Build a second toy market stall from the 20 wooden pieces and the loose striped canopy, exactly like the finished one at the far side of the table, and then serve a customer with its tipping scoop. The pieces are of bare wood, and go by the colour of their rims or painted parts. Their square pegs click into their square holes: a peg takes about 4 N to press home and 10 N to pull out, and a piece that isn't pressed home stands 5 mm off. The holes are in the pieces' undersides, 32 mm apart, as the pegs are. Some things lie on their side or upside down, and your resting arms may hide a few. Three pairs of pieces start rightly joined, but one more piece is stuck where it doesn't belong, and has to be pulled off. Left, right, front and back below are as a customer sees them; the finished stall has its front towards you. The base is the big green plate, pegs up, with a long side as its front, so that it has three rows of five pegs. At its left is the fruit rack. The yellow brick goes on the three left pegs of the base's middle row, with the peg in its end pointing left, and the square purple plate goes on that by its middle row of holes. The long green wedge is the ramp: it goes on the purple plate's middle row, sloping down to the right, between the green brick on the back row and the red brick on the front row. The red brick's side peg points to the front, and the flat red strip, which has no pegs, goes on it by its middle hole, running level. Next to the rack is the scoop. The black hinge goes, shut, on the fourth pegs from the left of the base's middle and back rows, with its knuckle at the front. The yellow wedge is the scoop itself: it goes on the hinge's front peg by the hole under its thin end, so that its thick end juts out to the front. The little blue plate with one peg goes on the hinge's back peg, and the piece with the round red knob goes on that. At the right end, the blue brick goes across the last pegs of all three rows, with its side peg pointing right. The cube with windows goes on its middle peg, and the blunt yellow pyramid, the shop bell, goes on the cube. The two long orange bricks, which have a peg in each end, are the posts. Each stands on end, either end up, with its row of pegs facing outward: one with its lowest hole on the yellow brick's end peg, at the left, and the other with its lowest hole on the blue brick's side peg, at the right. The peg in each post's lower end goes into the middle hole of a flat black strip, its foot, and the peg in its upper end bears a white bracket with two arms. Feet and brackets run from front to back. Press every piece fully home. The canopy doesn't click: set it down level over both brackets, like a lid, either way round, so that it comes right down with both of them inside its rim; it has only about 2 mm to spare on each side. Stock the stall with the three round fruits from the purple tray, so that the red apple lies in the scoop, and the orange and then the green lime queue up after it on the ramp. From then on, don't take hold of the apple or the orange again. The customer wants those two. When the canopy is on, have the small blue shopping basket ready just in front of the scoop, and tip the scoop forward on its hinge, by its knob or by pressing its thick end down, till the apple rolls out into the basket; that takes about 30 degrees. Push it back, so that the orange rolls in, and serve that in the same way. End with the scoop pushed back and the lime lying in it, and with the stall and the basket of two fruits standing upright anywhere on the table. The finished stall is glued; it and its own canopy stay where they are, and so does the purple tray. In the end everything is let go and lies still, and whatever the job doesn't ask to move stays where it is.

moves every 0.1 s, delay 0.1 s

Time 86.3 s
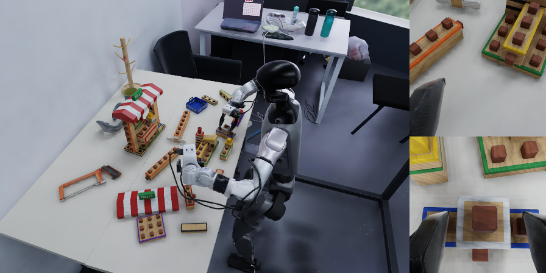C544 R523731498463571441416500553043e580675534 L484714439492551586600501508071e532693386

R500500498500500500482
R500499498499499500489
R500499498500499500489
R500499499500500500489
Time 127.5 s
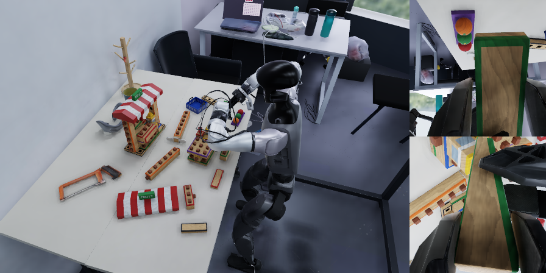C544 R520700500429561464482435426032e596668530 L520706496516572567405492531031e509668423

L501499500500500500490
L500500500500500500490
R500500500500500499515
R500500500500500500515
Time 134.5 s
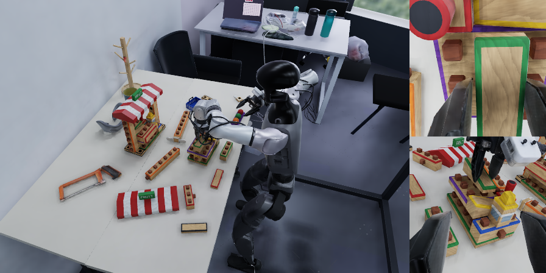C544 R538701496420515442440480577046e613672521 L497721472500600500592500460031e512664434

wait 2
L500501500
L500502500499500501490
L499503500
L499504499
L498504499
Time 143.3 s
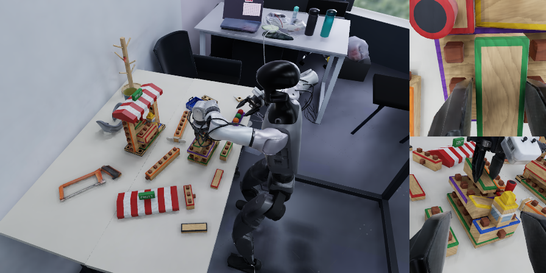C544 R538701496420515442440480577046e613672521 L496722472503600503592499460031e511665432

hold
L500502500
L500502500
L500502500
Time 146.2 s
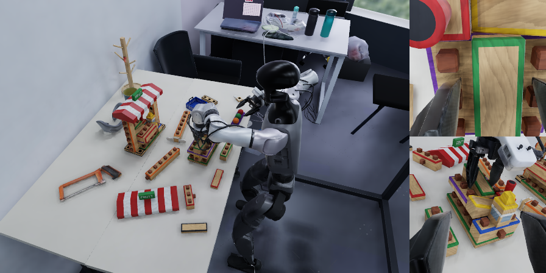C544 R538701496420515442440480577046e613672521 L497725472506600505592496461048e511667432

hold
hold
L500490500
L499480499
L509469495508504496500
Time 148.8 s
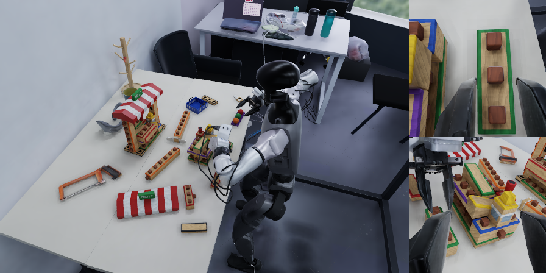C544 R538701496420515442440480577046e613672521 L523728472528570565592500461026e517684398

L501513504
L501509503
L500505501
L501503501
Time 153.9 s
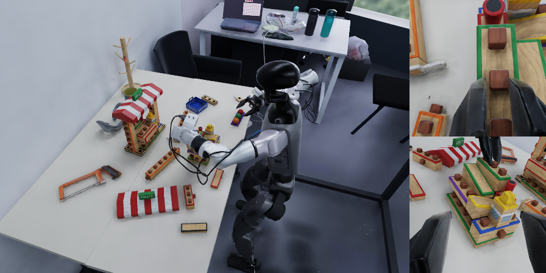C544 R538701496420515442440480577046e613672521 L488713472527570566592503460013e511678411

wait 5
L501501500
L501502500
L501503500
L500503500
L500503500
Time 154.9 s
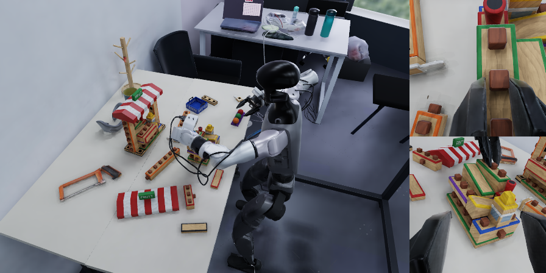C544 R538701496420515442440480577046e613672521 L488714472527570566592503460013e511678411

L500504500
L500510497498499500490
L500516494496498499490
L500520491493498498490
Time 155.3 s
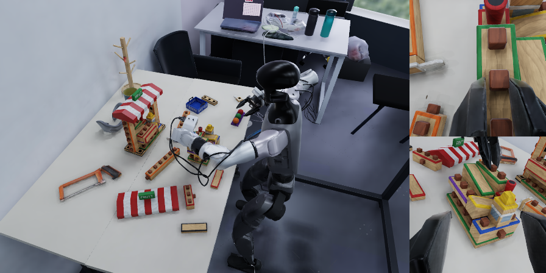C544 R538701496420515442440480577046e613672521 L488715472526570567592503461013e511679411

L501526488491498497490
L502528488491497496490
L502527488491497497490
L502526488491497497490
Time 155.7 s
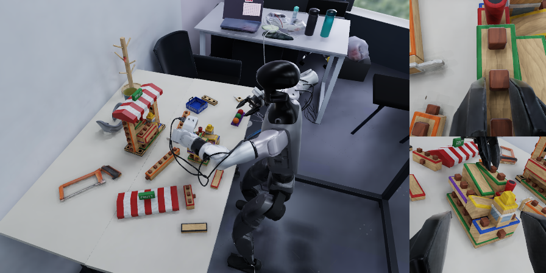C544 R538701496420515442440480577046e613672521 L488716472527569567592503461013e511679412

L502522488491498497490
L502522488491498497490
L503522488491498497490
L502522488492498497490
L502522488492498497490
L502522488492498497490
L502522488492498497490
L502508496497499499490
L501495503502501501490
L501496502502501501514
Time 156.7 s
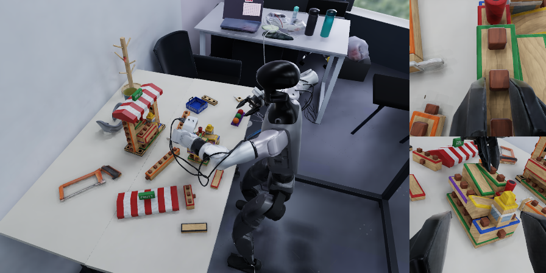C544 R538701496420515442440480577046e613672521 L488717472527570567592502461013e511680412

L500498501501500500513
L500499500500500501510
hold
hold
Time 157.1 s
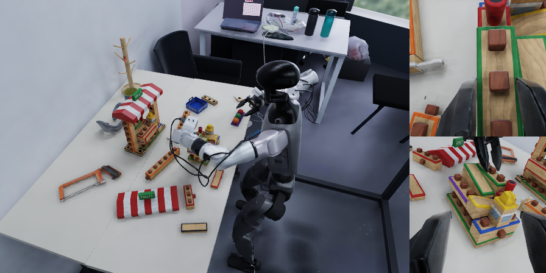C544 R538701496420515442440480577046e613672521 L488717472527569567592503461025e511680411

L498500499
hold
hold
hold
hold
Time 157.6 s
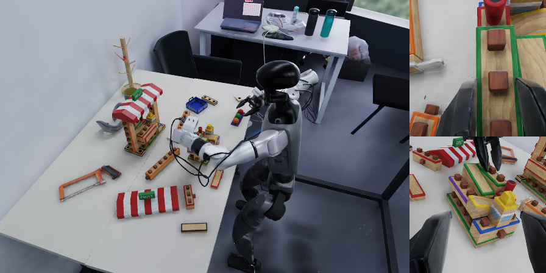C544 R538701496420515442440480577046e613672521 L488717472526570567592503461025e511679411

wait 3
R494508490499503498500 L499492496
R489515481498505495500 L498483491
R484524465495503490500 L495480476499504509500
R481529457493501486500 L494483464497509517500
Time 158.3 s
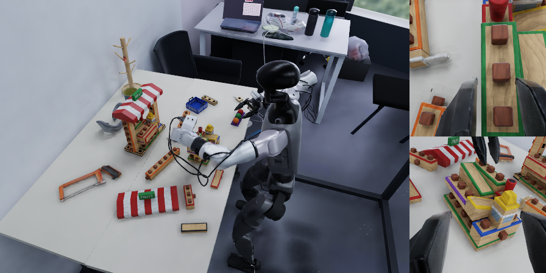C544 R534704493418516445443482580046e611675522 L486713469524571566592505462025e511677409

R482531453492496485500 L493490450492517527533
R485533453492493483500 L495495445488522531533
R486534450493486483500 L496502441484527531520
R486535446495481482500 L498509441480529528500
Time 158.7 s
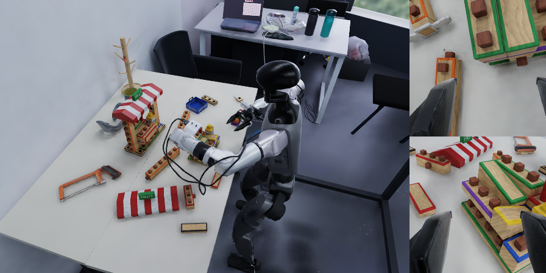C544 R525711478423519439438495578046e600688526 L483709451511582555579526445055e515673399

R486538441502474483500 L500518441476531523500
R487542439508470484500 L499523438474530519500
R488545439516468487500 L500529437471530513500
R489548442522469491500 L500533435469530509500
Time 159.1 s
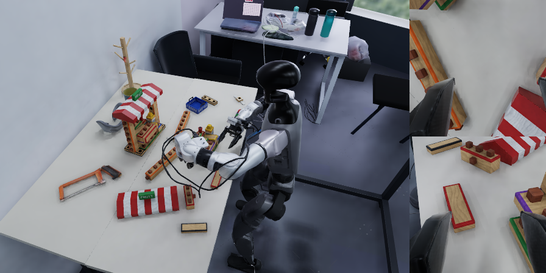C544 R518720456448529419417505555046e578703522 L482713431501596528545525414057e518671395

R491544457521477495500 L501533448475523504500
R493539471517485497500 L503532462482516500500
R496524488510493499500 L503521479490508499500
R497510496505497501500 L503511489495503499500
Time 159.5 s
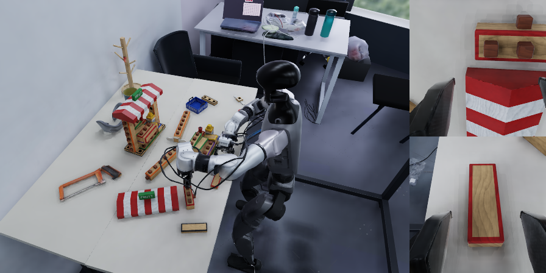C544 R515733441473548416405502532046e559706513 L481723415499600502520503402057e518672395

R498501501502499502500 L502505495
R497497500 L503504497
R497497500 L503504497
R497497500 L503504498
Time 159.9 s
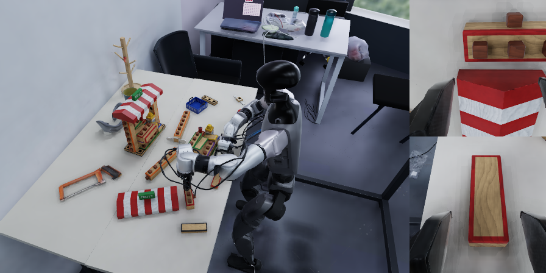C544 R515735441475550417405502530046e557706512 L481724414498600500518500402057e518673395

R497497500 L502503498
R498498500 L501502498
hold
hold
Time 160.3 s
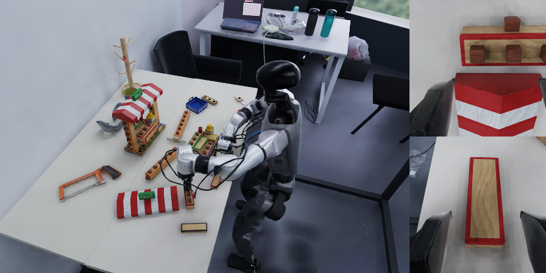C544 R515734441474550417405500530046e557706512 L482725414499600500518500402057e518673395

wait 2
R498507495 L501509500
R495515490 L501518501
R495518488 L501521501
R497517490 L499518504
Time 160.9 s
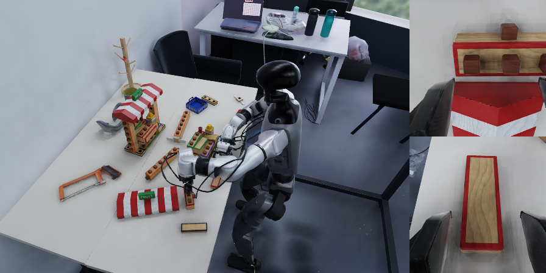C544 R513737439474550417405500530046e556707510 L483729413501600499519499402057e518674395

R499513493 L498512502
R500509494 L498507503
R501505496 L498503501
R502502498 L499501502
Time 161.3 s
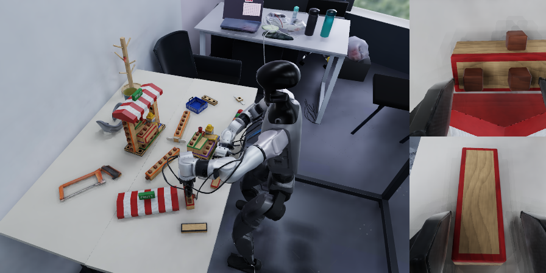C544 R512741437473550418405499530046e556708507 L483733413500600499518499402057e517676396

R502501498 L499500502
R503501498 L499500502
R503501498499500499473 L499500502500501500476
R502500498499500499473 L499500502500501500476
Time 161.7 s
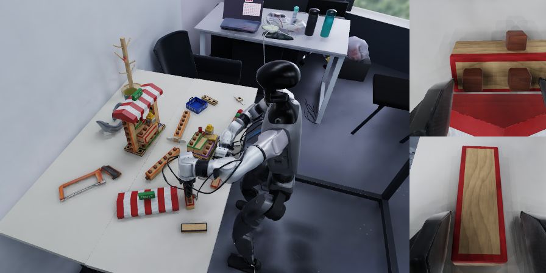C544 R512741437474550418405499530041e556709507 L483734413500600499518499402052e517676396

R501500499500500500485 L499499501500500500486
R500500499500500500489 L499499501500500500489
R500500499500500500489 L499499501501500500489
R500500499500500500489 L500499501501500500489
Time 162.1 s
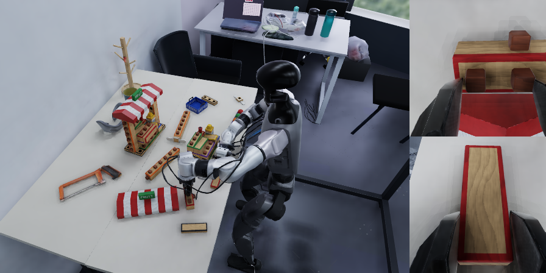C544 R513741436474550417405500530031e556709507 L482734413500600499518499402045e517677396

hold
hold
hold
R500490500 L500490500
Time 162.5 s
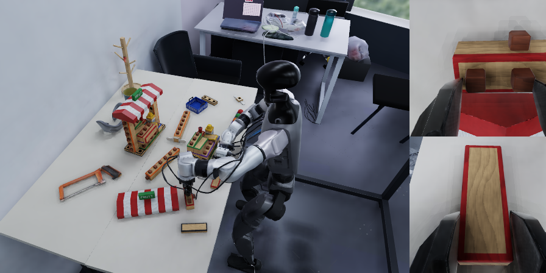C544 R513741436474550417405500530031e556709507 L482734413500600499518499402045e517676396

R500480500 L500480501
R501472506503500510490 L508470511499502499490
R501471513506501519490 L517467522499504497490
R502473520511502531490 L525461536499506495490
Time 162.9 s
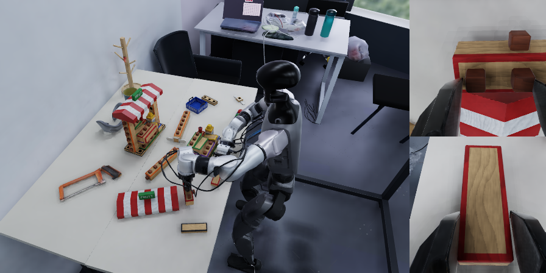C544 R513736438471551419405494530031e556707509 L483726415499600499517500401045e518673395

R503475521513502538490 L530456545498507494490
R504479522514502541490 L532455549498508493490
R503481522514501542490 L533459549498509492490
R504484522514501543490 L534467549497512490490
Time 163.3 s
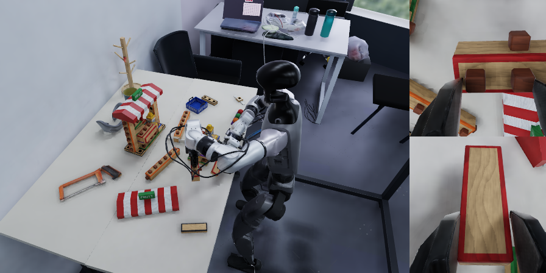C544 R513729446447546429418450528031e561704517 L491707432501600500507500400045e517664399

R505487522515501543490 L533472551496513490490
R506490521515500543490 L529486555498518493490
R506490521515500543490 L524498560500522496490
R506492520514500540490 L516522553503523502490
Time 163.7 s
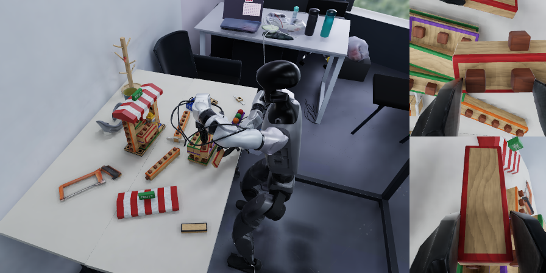C544 R514725455427526437454413517031e568701523 L501698452507600495485496401045e515652413

R506493520514501536490 L508537545507523508490e496506533
R505494516511500529490 L498541527505514510490e497508520
R504495514510500523490 L496537516501508507490
R503498508506500514490 L495522507500502503490
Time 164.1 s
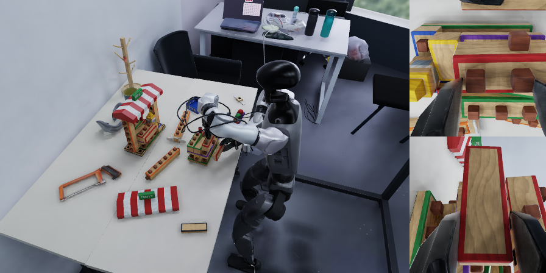C544 R515722461420504440492400504031e573701524 L505709467502600500462500408045e513654425

R503500504503500506490 L495510503
R502501502 L495501501
R502501501 L497501500
R502501501 L498501500
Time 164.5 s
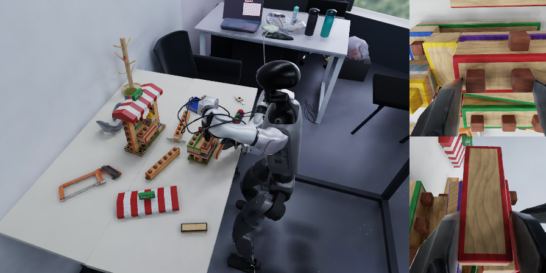C544 R515722463420499440500400501031e573701524 L504713468500600500461500408045e512656426

R502501501 L498501500
hold
hold
hold
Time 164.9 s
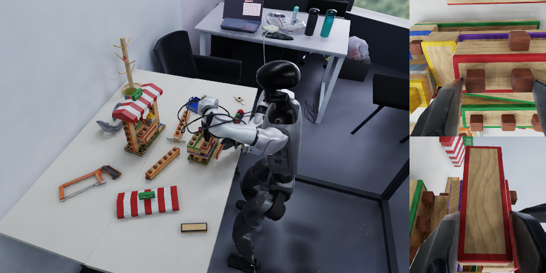C544 R515722463420499440500400501031e574701525 L504713468500600500461499408045e512656426

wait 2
L501502501
L503504501
L503503501
L502502500
hold
